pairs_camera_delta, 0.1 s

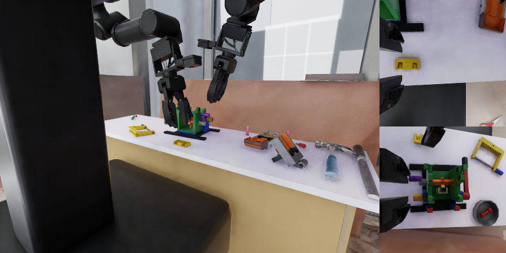R 93 -105 764, -27 88 39, 53 -20 82, 24. L -31 -9 672, 21 97 8, -59 19 -79, 42. Camera 231, 0 -97 -25

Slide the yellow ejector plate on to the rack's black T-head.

R: position x=+0 y=+0 z=+0 grip=+1 | L: position x=+3 y=+5 z=-1 rotation rx=+0.7 ry=+0.0 rz=+0.0 grip=+1
